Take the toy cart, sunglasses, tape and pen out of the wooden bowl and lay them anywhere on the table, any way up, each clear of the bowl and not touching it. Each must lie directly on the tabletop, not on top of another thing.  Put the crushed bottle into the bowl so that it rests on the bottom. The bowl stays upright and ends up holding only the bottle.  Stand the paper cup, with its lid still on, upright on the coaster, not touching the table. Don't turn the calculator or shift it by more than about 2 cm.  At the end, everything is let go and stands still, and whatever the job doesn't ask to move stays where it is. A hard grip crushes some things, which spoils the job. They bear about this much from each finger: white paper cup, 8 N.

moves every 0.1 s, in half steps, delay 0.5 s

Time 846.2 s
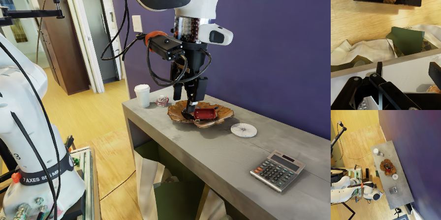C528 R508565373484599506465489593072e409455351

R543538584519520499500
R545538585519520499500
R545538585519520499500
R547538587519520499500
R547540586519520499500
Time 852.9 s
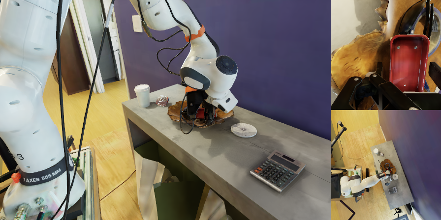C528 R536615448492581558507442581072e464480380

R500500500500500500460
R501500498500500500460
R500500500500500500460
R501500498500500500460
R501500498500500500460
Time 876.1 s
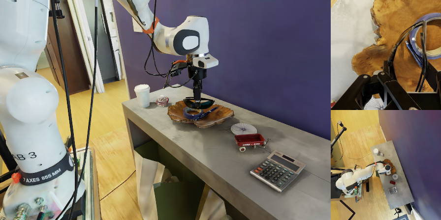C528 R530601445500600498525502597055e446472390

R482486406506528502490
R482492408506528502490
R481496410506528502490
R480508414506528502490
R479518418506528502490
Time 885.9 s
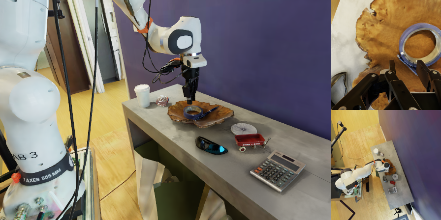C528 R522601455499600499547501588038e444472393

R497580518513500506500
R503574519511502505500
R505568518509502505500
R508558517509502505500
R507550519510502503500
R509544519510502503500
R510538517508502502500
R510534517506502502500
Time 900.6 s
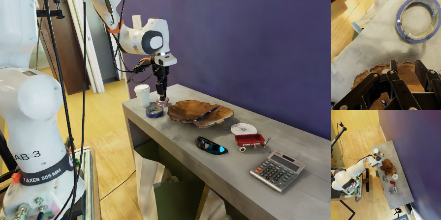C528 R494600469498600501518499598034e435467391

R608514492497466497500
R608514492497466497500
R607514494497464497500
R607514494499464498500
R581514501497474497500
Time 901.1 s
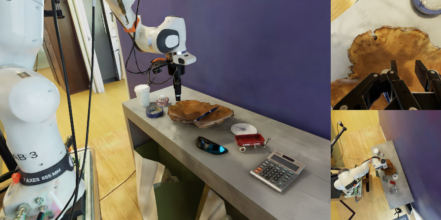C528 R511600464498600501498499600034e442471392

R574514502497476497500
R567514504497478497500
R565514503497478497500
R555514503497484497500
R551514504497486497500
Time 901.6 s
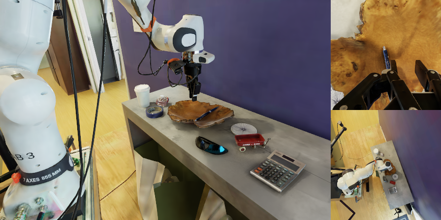C528 R528599460499600501479499598034e449475393

R546514504497486497500
R544512506497488497500
R540512505497488497500
R538512504497490497500
R536514504497490497500
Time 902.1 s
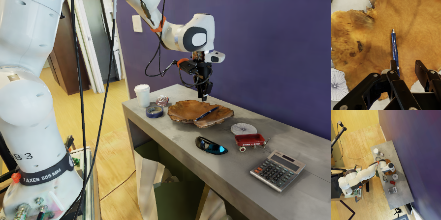C528 R536600458499600501469499595034e454478393

R536514504496490499500
R534514503496490499500
R530512504497494497500
R525512507497496497500
R519512507497496497500
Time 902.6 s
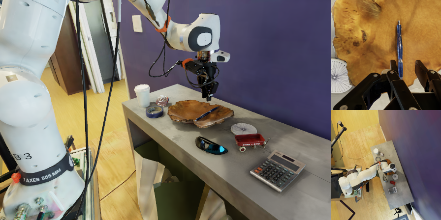C528 R541600458499600501463498593034e456480393

R516512509497496497500
R515512506497496497500
R515512506497498497500
R515512506
R511510505
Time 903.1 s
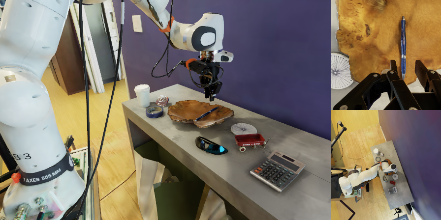C528 R543600457498600501461498592034e458482393

R507506504
hold
hold
R496496499
R497496497
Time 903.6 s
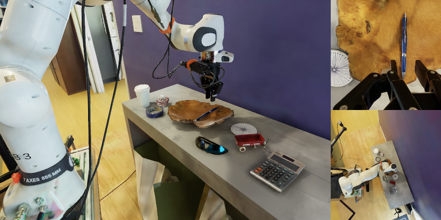C528 R545601458499600500459500591034e459483394

R497498497
R497498497
R497498497
R497498497
R497498497
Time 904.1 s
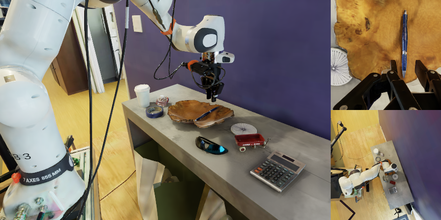C528 R546602458500600500460500592034e460484394

R497498497
R497498497
R497498497
R497498497
R497498497
R497498497
R497498497
R484516500497500489494
R472536505496500476494
R462556508497502464500
R458566511497502460500
R465552507498502468500
R481544501501502475500
R499534498501502480500
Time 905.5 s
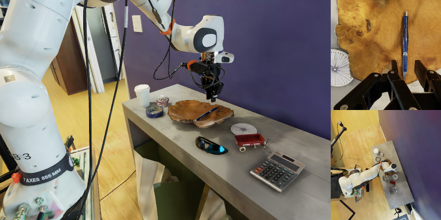C528 R545603458503600498460503592028e458483395

R512530495501500482500
R513530497502500486500
R514526504501500488500
R514526508503500490500
R518526509502500492500
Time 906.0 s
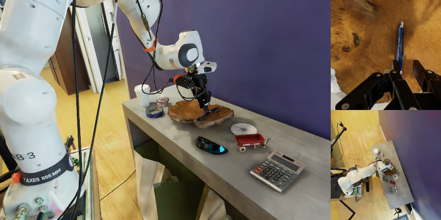C528 R538614459520598496462512592028e453482399

R518528509502498494500
R521528508502498494500
R522528510502498494500
R522522512502498494500
R522518512502498494500
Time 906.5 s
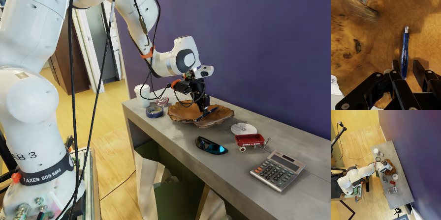C528 R537617458524597495464514592028e452483401

R521512514502498494500
R523510515502500494500
R523510515502500494500
R523510515502498494500
R519510514
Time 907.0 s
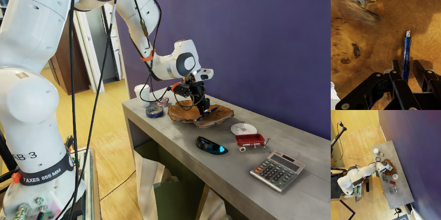C528 R537620457524597495463514592028e452484402

R514508510
R509506507
R505502504
hold
hold
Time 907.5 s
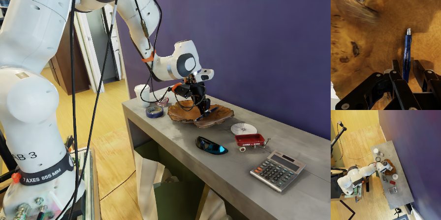C528 R539621458526597496463514592028e453485403

R499496498
R497496497
R497498497
R496498499
R496498499
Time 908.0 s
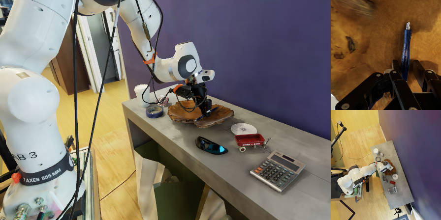C528 R540622459527596496463514592028e453487404

R496498499
R496498499
R496498499
R496498499
R496498499
R496498499
R497498497
R496498499
R497498497500502500472
R497498497500502500472
R497498497500500500475
R497498497500500500486
R497498497500500500490
R496498499500500500491
R498500499500500500491
hold
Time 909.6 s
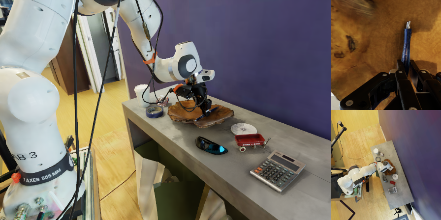C528 R541621459527596496463514592010e453487404

hold
hold
hold
R502480501
R502458501
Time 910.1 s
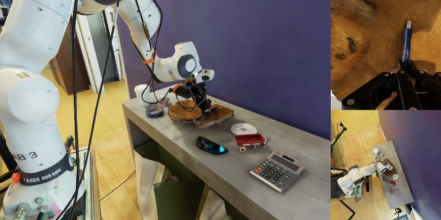C528 R540621459527596496463514592010e452485403

R498424506
R495398511
R487396523
R482402536
R484438529
R491468518
R500494508
R506504502
R508506502
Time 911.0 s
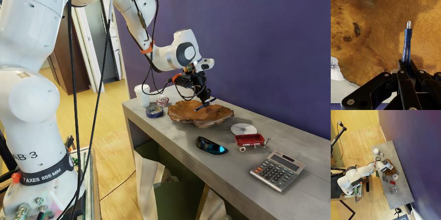C528 R540606462528596497464513592010e449480400

R508506502
R509504505
R509504505
R509504507
R507504504
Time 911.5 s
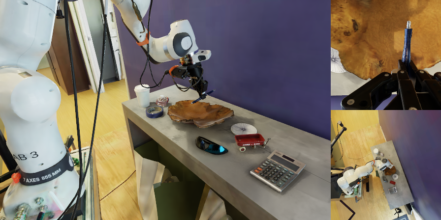C528 R537601464527596497463513592010e446477398

R505504504
hold
hold
hold
hold
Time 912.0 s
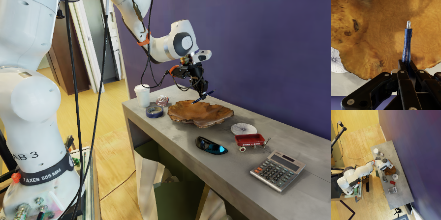C528 R538601465527596496463514592010e447478399

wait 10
R491498525501506504491
R486498550502512507491
R483498576506518510491
R482504595507520512491
R484510603507522512491
R487516606505522512491
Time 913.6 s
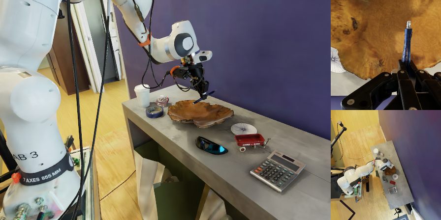C528 R538602465527596496463514592010e447479400

R489518609505524512491
R491520609505524512491
R490520611505524512491
R490520611505524512491
R490522613505522512491
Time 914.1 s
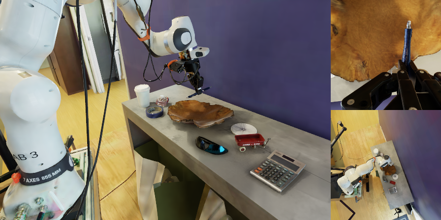C528 R534599478519598496473509596010e448483403

R487524615505522512491
R488538613505522512491
R488550611507524512491
R490572597507524512491
R491588585507522512491
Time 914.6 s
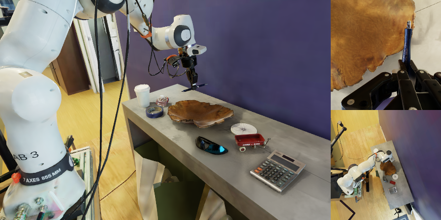C528 R530599495511599496486506599010e451493411

R496576561506516508491
R500576544505512505491
R500570531505508505491
R498564524505506505491
R496550522505506504491
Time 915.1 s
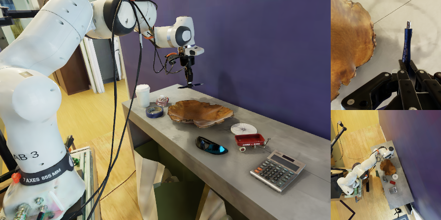C528 R526605510503600497499503600010e454509418

R495544517503504503491
R495540517
R493538517
R493538517
R493536517
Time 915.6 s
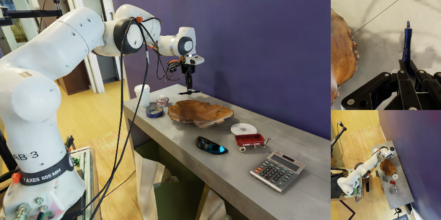C528 R527616513500600498504502600010e457522421

R493534517
R494534515
R494536515
R494530515504502501519
R493524517506502500519
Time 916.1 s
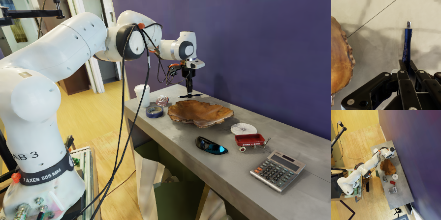C528 R527621514500600497504503600010e457526421

R493520517506502500518
R495516519506502500508
R493516517
R493516517
R494516513
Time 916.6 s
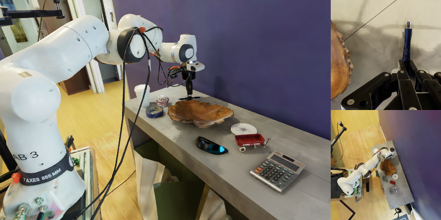C528 R527624513499600497504503600020e458528421

R495514509
R496508505
hold
hold
R502496499
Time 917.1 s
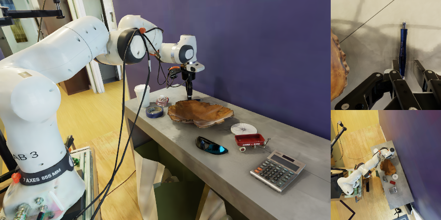C528 R526625515499600499505501600028e458529421

R505496497
R505496497
R502496499
hold
hold
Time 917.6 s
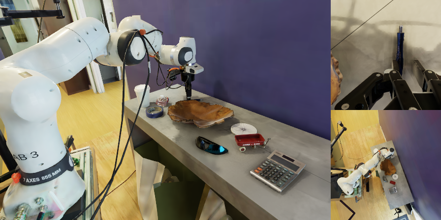C528 R525626516499600500505500600028e457530422

R496466499
R497436497
R487392494498504501518
R477362487497506503518
R446368477495510505515
R418388467495510505505
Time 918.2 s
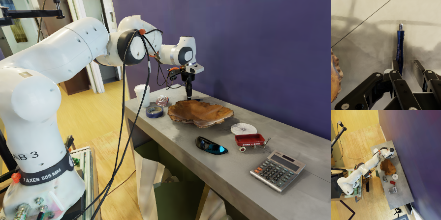C528 R526625516500600500505500600028e457528422

R396428457493510504500
R385460452493510504500
R383482449495508503500
R386492448497508503500
R416496452498506501500
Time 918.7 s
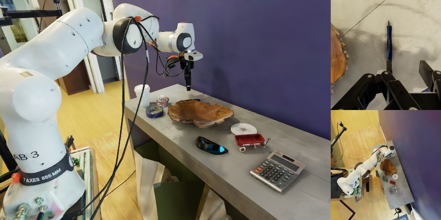C528 R524605519501600502509497600046e454517421

R421494454
R429492458498504501500
R431492463
R444492468
R450492472500502500500
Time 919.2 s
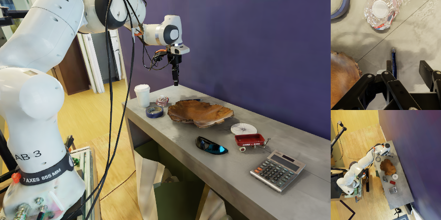C528 R506600516500600500514500599046e446499418

R455492473
R459492476
R462494479501502498500
R464494480
R466494480
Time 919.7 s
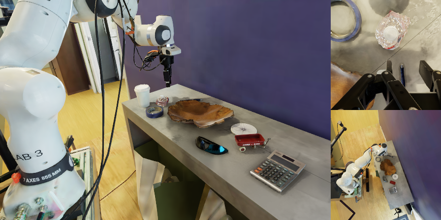C528 R497599513499600500517501599046e441491416

R466494480
R468494481
R476494483
R481494485
R485496486
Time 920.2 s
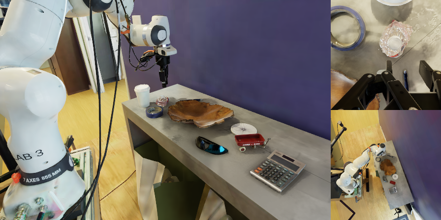C528 R492599512499600500519500598046e439488414

R487496486
R489496487
R489496489
R494496492
R497498495
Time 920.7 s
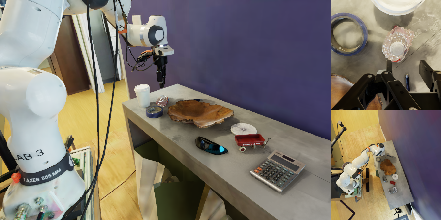C528 R490598511499600500519500598046e438486413

hold
hold
hold
hold
hold
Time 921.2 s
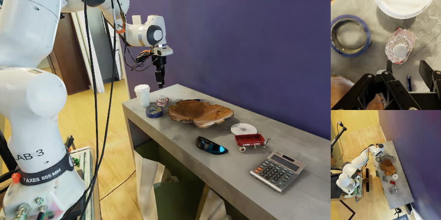C528 R488598509499600500519500598046e437485412

hold
hold
hold
hold
hold
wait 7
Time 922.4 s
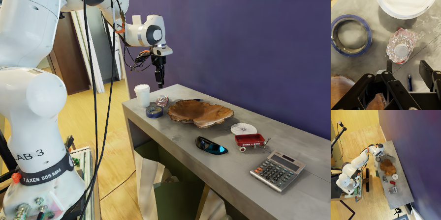C528 R488598509500600500518500598046e437484412

R500526506
R497548510
R497548510
R498552508
R500546506
R501542504
R499536502
R499526502
R499520502
